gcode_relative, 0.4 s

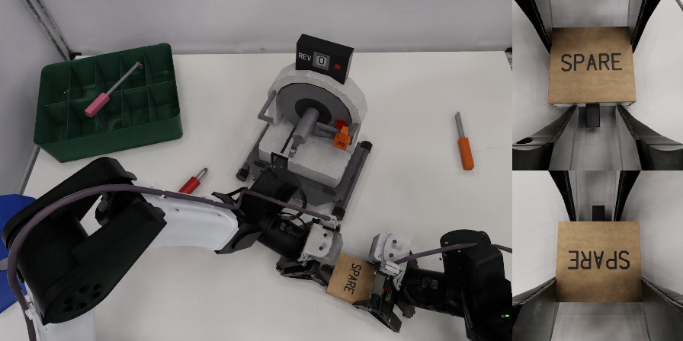R 163 -140 22, 31 79 -54, 93 -37 0, 72. L 184 -76 20, -35 -83 -43, -92 39 1, 34. Camera -3 6 703, 50 7 -86, 4 -100 -5

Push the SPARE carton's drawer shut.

T1 G91 G1 X0.0 Y0.0 Z0.0 A0.0 B0.0 C0.0 S60.3
